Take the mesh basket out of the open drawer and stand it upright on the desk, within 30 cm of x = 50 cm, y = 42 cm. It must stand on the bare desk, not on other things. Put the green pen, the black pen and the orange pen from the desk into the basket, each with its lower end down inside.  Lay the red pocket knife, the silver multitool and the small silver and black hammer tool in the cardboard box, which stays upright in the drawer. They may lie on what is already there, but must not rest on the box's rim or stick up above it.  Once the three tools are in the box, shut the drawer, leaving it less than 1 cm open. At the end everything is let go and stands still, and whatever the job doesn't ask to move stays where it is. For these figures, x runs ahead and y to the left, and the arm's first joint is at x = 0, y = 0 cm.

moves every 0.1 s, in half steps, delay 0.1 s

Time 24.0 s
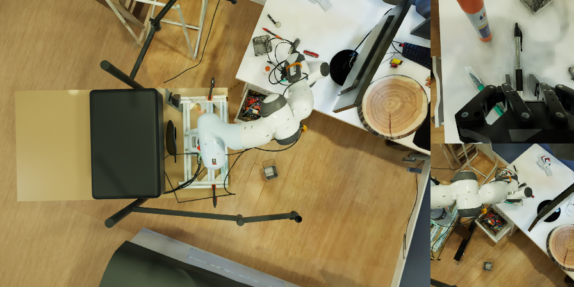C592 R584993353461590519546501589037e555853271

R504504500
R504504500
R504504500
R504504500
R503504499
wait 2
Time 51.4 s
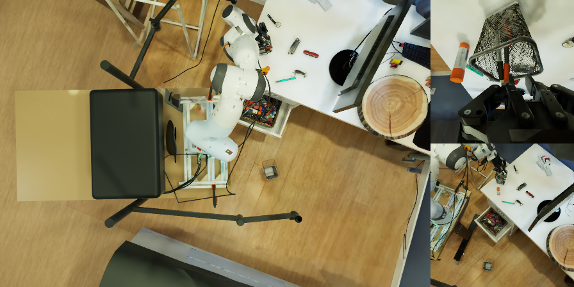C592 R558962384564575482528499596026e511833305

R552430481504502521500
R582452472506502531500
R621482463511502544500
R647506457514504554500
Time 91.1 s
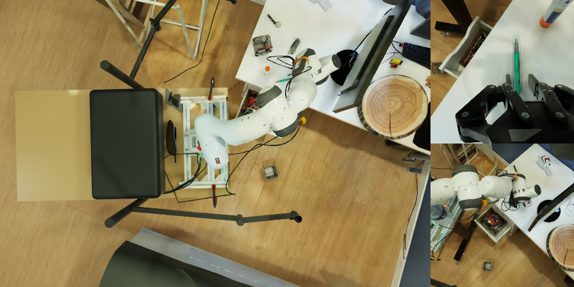C592 R591990338455589493481498598036e552854280

R517518501497500492500
R518512499495500491500
R516508498495500491500
R514510497495500491500
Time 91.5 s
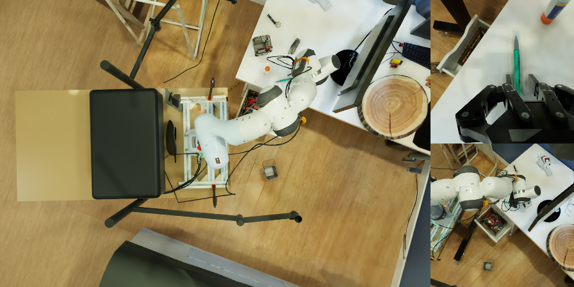C592 R591992339455589494481498598036e553856280

R512510497494500493500
R513510495494500493500
R513510495494500493500
R513510495494500493500
R512510497494500493500
R512510497494500493500
R510508498496502494500
R510508498498502495500
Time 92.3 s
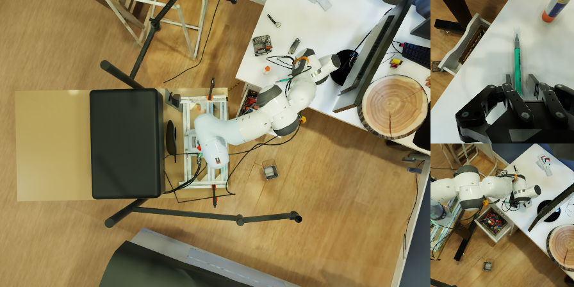C592 R592992339456590493481499598036e553856281

R510508498498502495500
R510508498
R507506499
R507506499
R507506499
R507506499
R507506499
R505506498
R503506499
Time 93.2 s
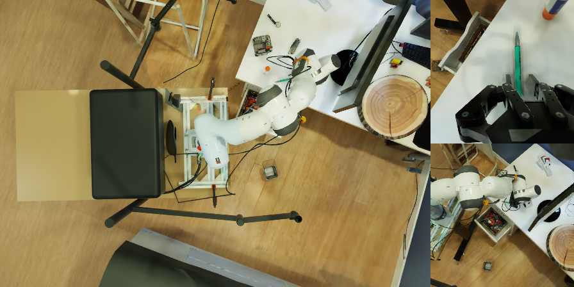C592 R593992339458590493481499598036e553856281

R501504498
hold
hold
hold
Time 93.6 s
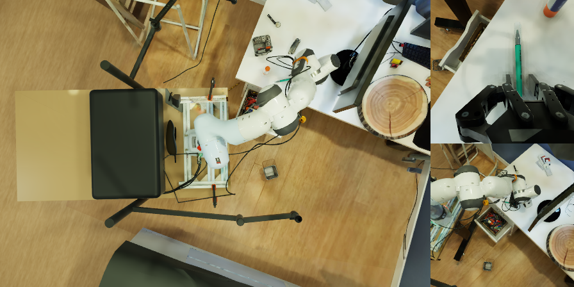C592 R593993339458591492482500598036e553856281

hold
R498498499500500500465
R498498499500500500465
R498498499500500500467
R498498499500500500477
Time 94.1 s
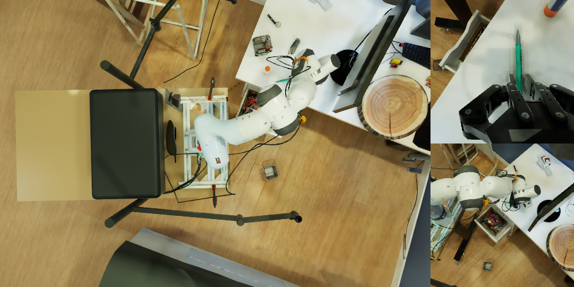C592 R593993339458591492482500598015e553856281

R498498499500500500486
R498498499500500500491
R498498499500500500491
R498498499500500500491
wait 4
R498480499
R498460499
R497426501
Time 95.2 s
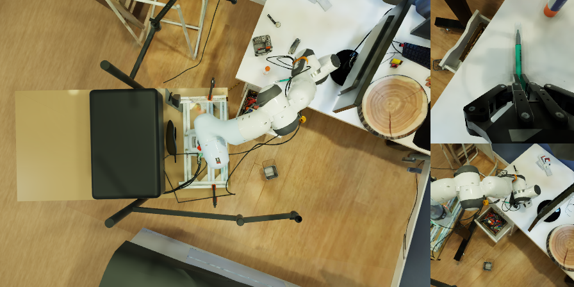C592 R594992339459591492482500598009e552855281

R494396499499500497491
R479356508501504487491
R462328516502506475491
R446308524504510460491
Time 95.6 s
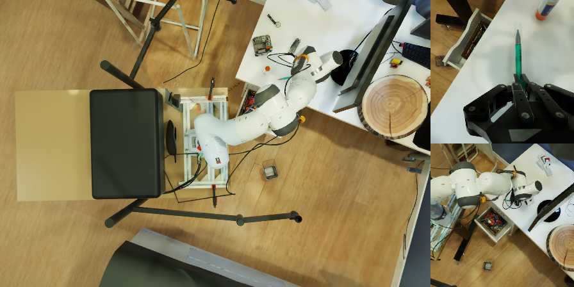C592 R596978342465594494483500599009e546845279

R436300527506512450491
R427304523505512443491
R426312516506512441491
R424344519504512441491
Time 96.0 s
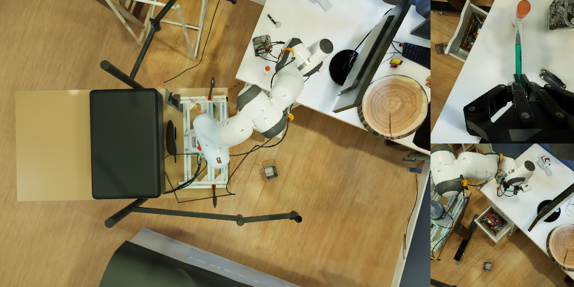C592 R590950351491600499489500599009e527824276

R424372524504512441491
R422416534502512444491
R423446541503512449491
R427474547502510455491
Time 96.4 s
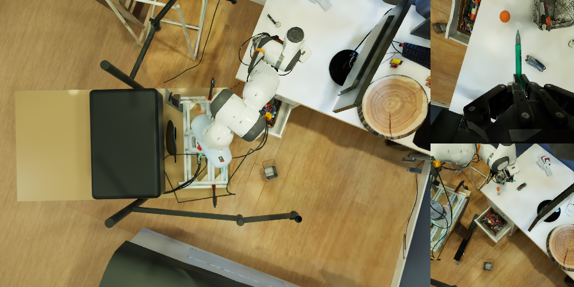C592 R579933358522598500495501600009e508813272

R434490552502510460491
R438502558502510460491
R440506563502510460491
R442508564501510461491
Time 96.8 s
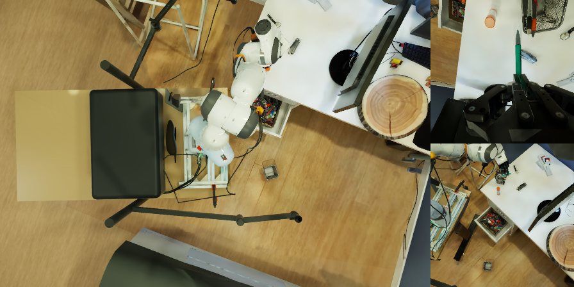C592 R568932367544590500500500600009e502811274

R446512564499512462491
R457510560497512466491
R467508560496512468491
R483504554496510474491
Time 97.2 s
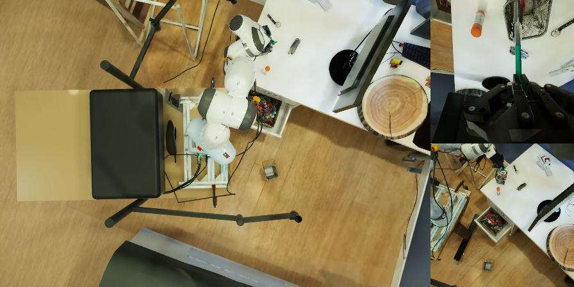C592 R558933373557582499503499600009e500812278

R494504545495508481491
R506502531497506488491
R515500522497506492491
R518496514495504496491
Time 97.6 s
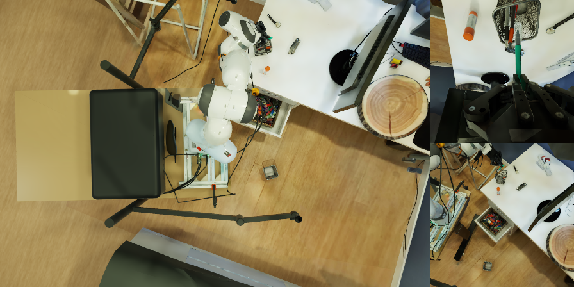C592 R554935378564577498505498600009e500815283

R517496512495504496491
R515496511495504496491
R514496508495504496491
R513498510494502498491
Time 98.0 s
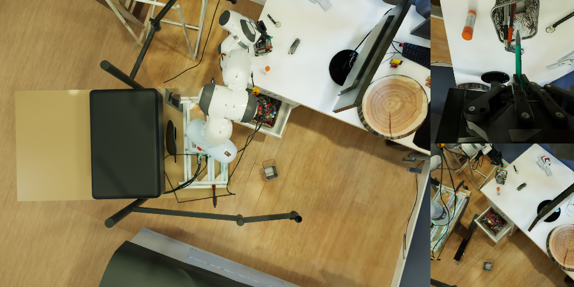C592 R555934379565576498506498600009e501815284

R513498510
R513498510
R513498510
R513498510
R511498509
R508500508
R505500504
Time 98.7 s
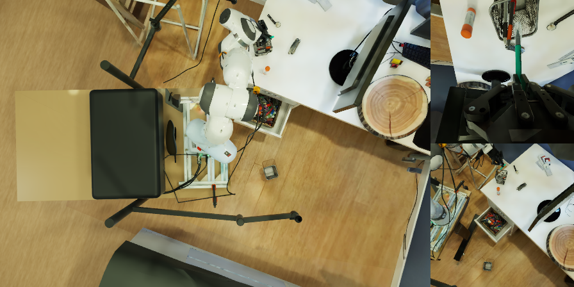C592 R556934380565576496507499600009e502816285

hold
hold
hold
hold
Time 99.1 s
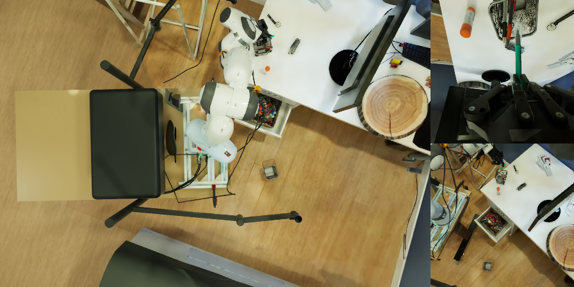C592 R556934380565576496507500600009e502816285

hold
hold
hold
hold
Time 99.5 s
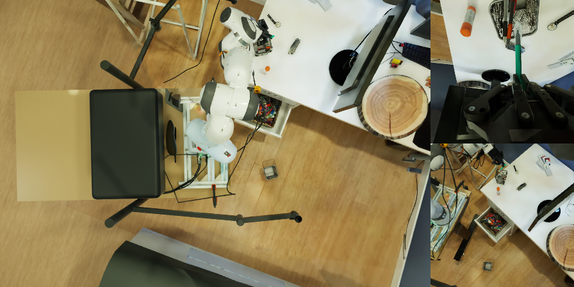C592 R557934380565576496506501600009e503817286

hold
R499518502
R500534504
R500566509
R502594516
R501612522
R501622527504504500491
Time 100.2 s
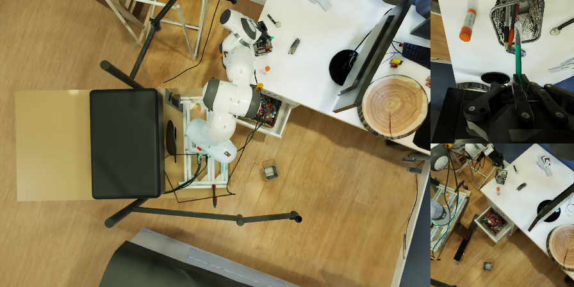C592 R557942380566575495505502600009e505819289

R501610529506504501491
R501596529506504501491
R500576524506502501491
R502560520507502499491
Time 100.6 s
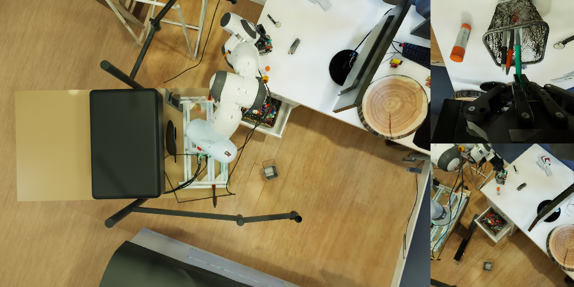C592 R557959382565575494506503600009e511827298

R500546515507502499491
R499538513507502499491
R497524512506500501517
R497516512506500501517
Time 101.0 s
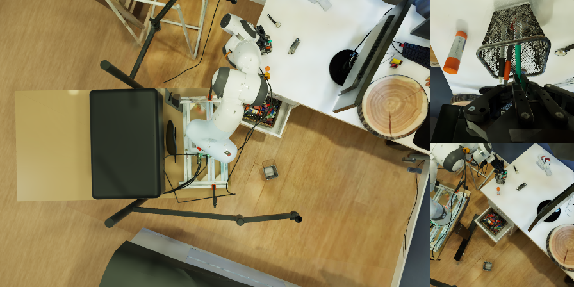C592 R557964382566575493507503600009e513831301

R498508510506500501517
R498506510506500501509
R499506508506500501500
R497506507506500501500
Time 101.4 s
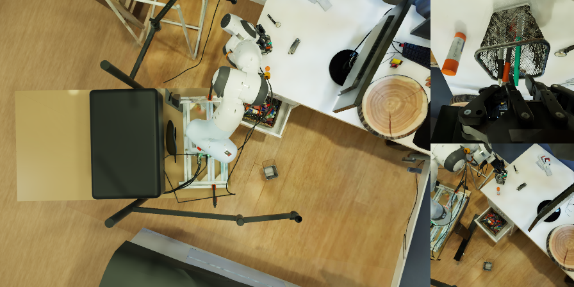C592 R557964383565575493507503600027e513832302

R497508507506500501500
R497508507506500501500
R497508507506500501500
R497508507506500501500
R497508507506500501500
R498506506
R497504503
hold
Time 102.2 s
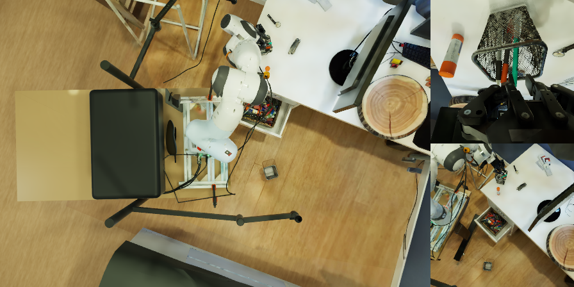C592 R557965384565575495507501600027e513832302

hold
hold
hold
hold
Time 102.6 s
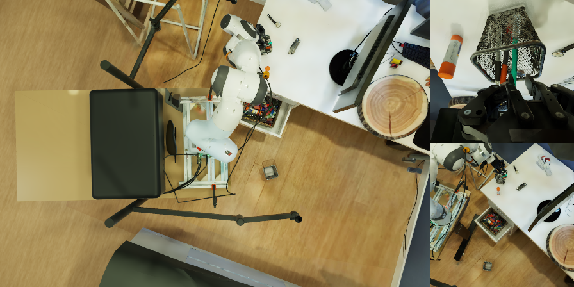C592 R557965384565576495507500600027e512832302

R499482497
R499462497
R507440499498494504500
R514422497495488507500
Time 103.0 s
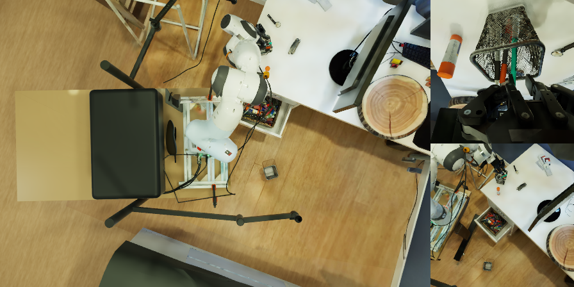C592 R557963385566575496506499600027e512831301

R531434494488474517506
R545452487485464524506
R557480479480454531509
R562500477479450534500
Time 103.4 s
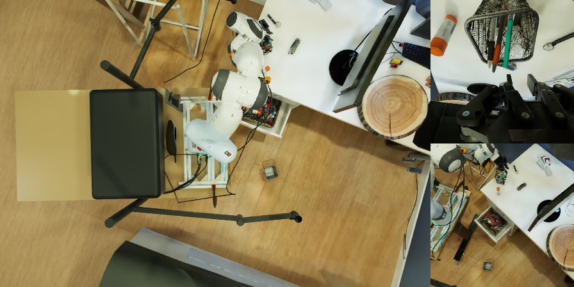C592 R564956387560580503490503599033e514828296

R559510480479450534507
R551512487479450532500
R543516497480450531506
R539518506482452531500
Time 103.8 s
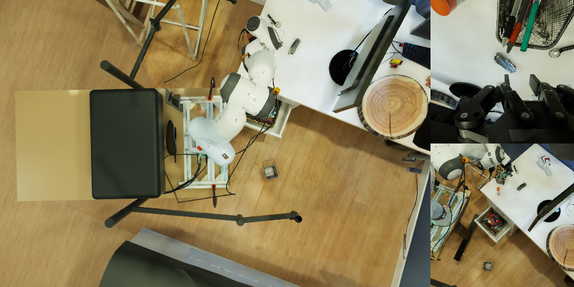C592 R574957384547588507469510594040e521828291

R541520511484454532507
R546522515485454530500
R549522517486454531507
R551524518486452533500
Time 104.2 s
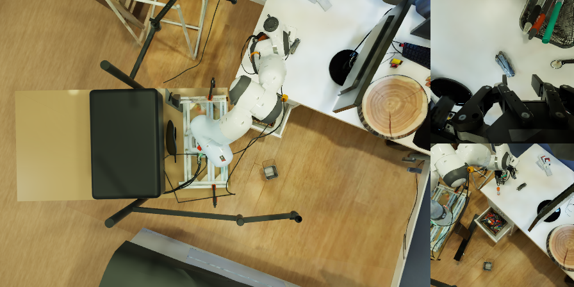C592 R581960383534594508447512584047e529831288

R554524517483452534508
R555524515480450535500
R555526515482450536507
R552528516484452537500
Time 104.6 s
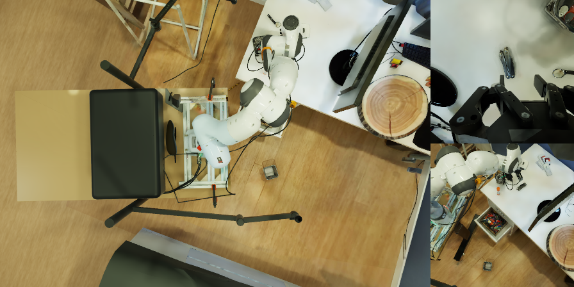C592 R591963384518598505425510565056e539840286

R545544517486458533505
R536560518488464532500
R519570517493476525500
R505574518496484520500
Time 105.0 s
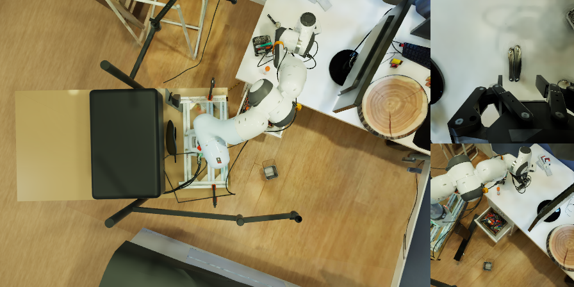C592 R598970384507600501414506551061e546850287

R498560514498492514500
R494542513498494510500
R499518508497496507500
R502500505498496506500
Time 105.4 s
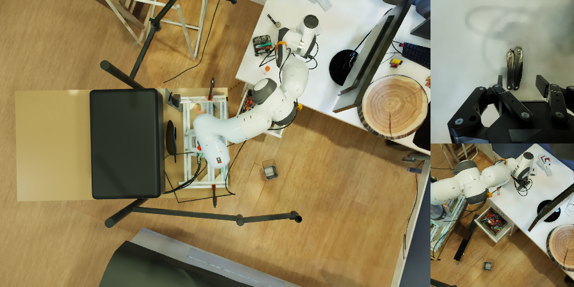C592 R597980385502600501412501548061e549860290

R506490502
R504488500
R503490499
R499490497497498503500
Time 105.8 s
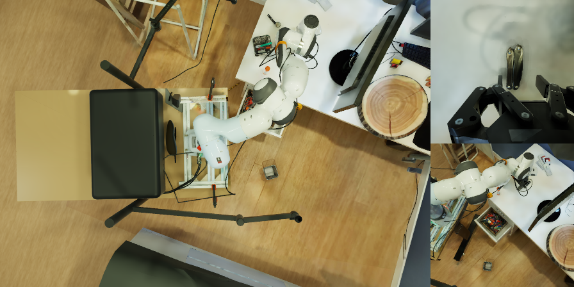C592 R598981386502600501412501548061e550861290

R499492497496498505500
R499492497496498505500
R499492497496498505500
R499492497496498505500
R499492497496498505500
R498492499
R497494501
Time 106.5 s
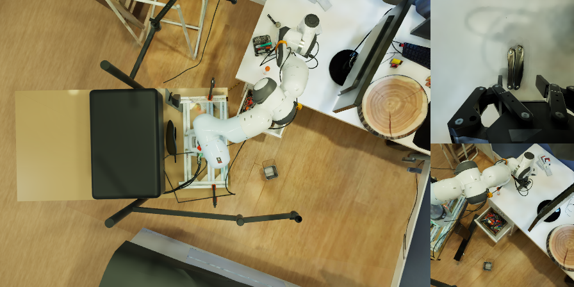C592 R598980386501600500412501547061e549861290

R497498501
hold
R496502500
R496502500
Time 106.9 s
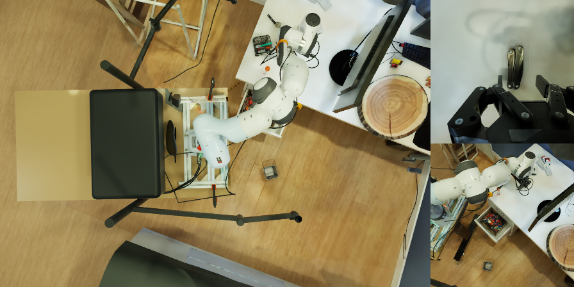C592 R598980386500600499412501547061e549861291

hold
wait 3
R499510502
R500522500500502500500
R502544501500504500500
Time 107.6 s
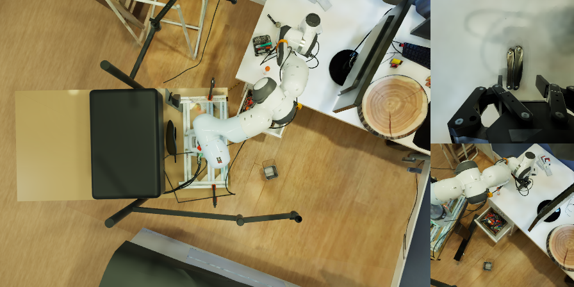C592 R598981386500600499412500547061e549862291

R503562503
R505566504
R508564506
R511550509504502495500
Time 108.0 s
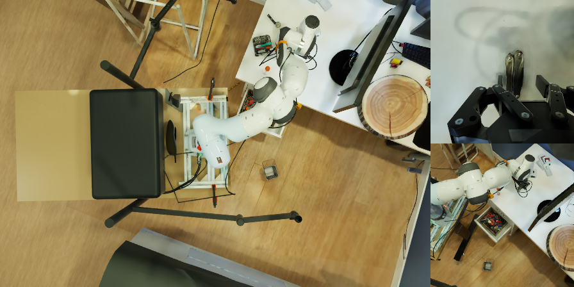C592 R596989384497600498412498548061e550866292

R515538511505502493500
R518522510506502492500
R516512509504502491500
R516506509504500491500
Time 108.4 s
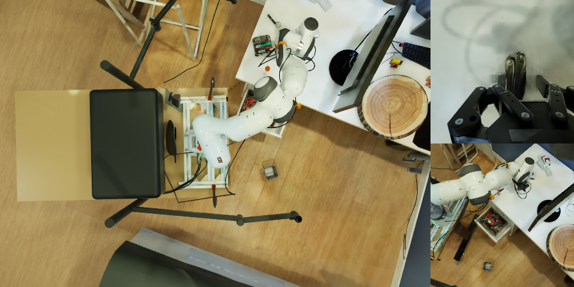C592 R596993385496600498413497548061e551870293

R514502508503500493500
R515504506503500493500
R513504506503500493500
R514506504503500493500
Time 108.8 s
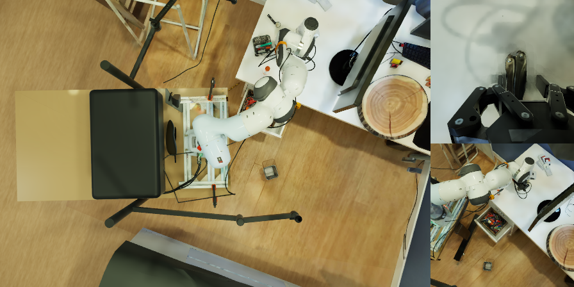C592 R597993385497600499413498548061e551870293

R512506503503500493500
R512506503503500493500
R511506505503500493500
R511506505503500493500
R511506505503500493500
R511506505503500493500
R511506505503500493500
R510506502501500494500
R506504501
hold
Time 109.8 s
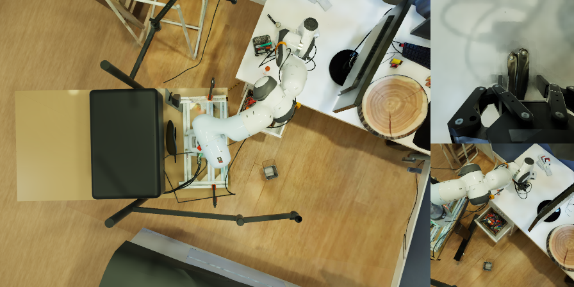C592 R598994386498600500412499548061e550870294

hold
R504498500
R504498500
hold
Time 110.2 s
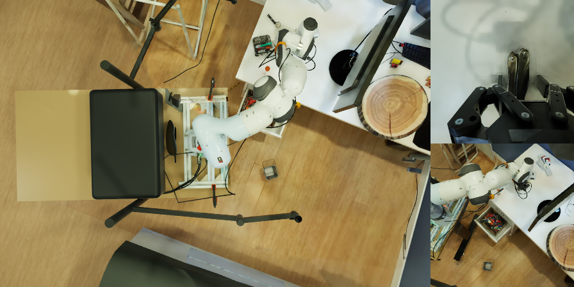C592 R598994386499600499412499548061e550870294

hold
hold
R502500501501502498460
R500500500501502498460
R500500500501502498460
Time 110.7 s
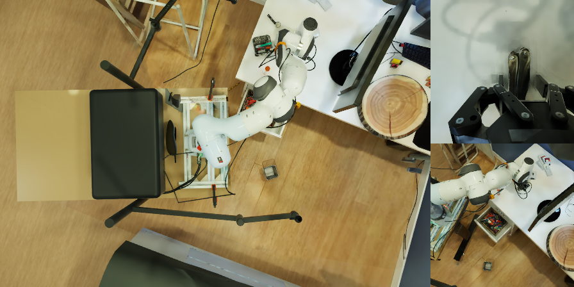C592 R598994386500600500412500548049e550870294

R498500499500500500460
R497500497500500500460
R497500497500500500468
R497500497500500500468
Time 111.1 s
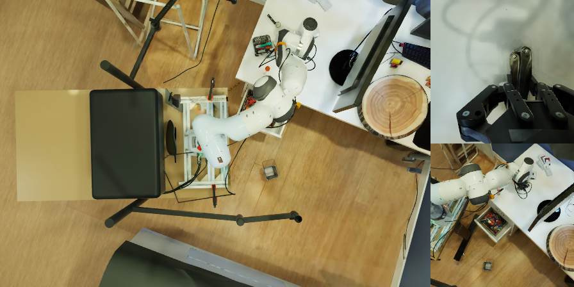C592 R599994386500600500413500549032e550870294

R497500497500500500468
R497500497
R497500497
R497500497
R497500497
R497480497
R497462497
R493424486
R488390473
R471384435500500504490
R457390398500498509490
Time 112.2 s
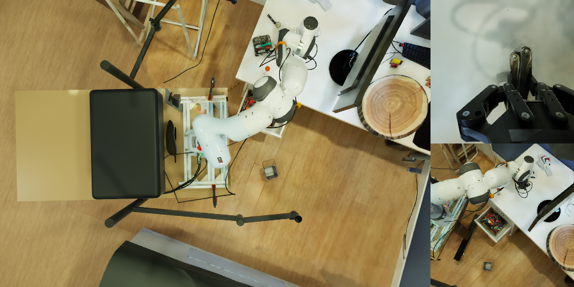C592 R599988386502600501413501548032e550865292

R436424350501498513490
R424452319503498514490
R412470301503496514490
R404476295503494512490
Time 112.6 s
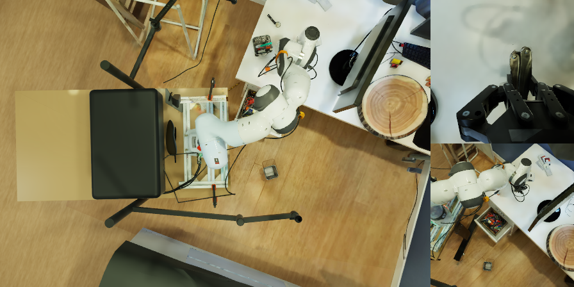C592 R594979365498600502413497550032e550848277

R403474297503492512490
R403470301504492511490
R407468307504492511490
R410468311505492509490
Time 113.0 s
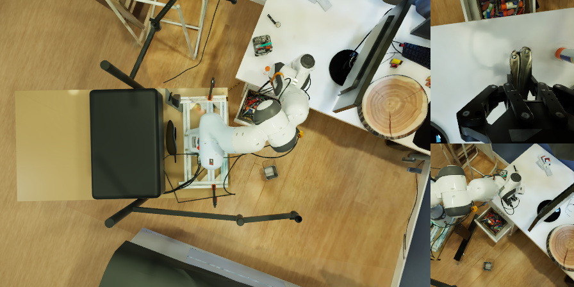C592 R583981336491600504413490548032e546836260

R410484320505492509490
R410502326505492509490
R404542354506492507490
R403574382506492507490
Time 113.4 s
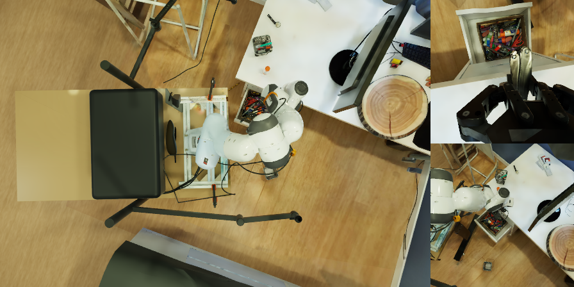C592 R570983309486599507413484548032e541830249

R409612428505492504490
R417640466505492504490e576586570
R424662504505494504490
R428678525502494505490
